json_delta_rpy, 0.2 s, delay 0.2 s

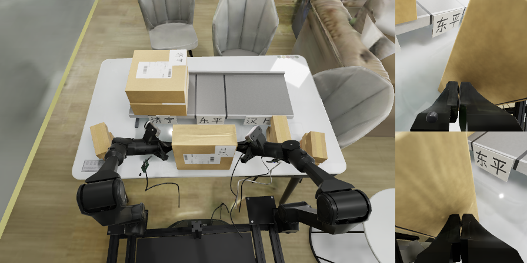R 254 -117 148, 38 71 -59, 76 -60 -23, 0. L 265 161 142, 33 -75 -58, -77 -57 30, 0. Camera -136 49 954, 50 0 -87, -1 -100 -1

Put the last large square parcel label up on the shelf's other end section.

{"right": {"position": {"x": 0.9, "y": -1.8, "z": 26.9}, "rotation": {"roll": 7.5, "pitch": 2.3, "yaw": -1.7}}, "left": {"position": {"x": 1.6, "y": -1.0, "z": 27.8}, "rotation": {"roll": -2.3, "pitch": 2.7, "yaw": 4.3}}}
